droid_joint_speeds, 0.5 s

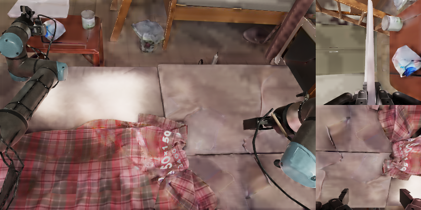R joints 46 -126 111 -95 -71 -42, 376 -422 417, 47 1 -88, -3 100 0, 87. L joints 80 -28 43 -182 -80 -92, 1047 366 311, 98 0 -21, -21 0 -98, 14. Camera -7 1 993, 62 -17 -77, -10 -99 13

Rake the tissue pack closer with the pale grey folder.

[0.00, 0.00, 0.00, 0.00, 0.00, 0.00, 0.00, 0.01, 0.09, -0.28, 0.44, -0.02, -0.03, 1.00]
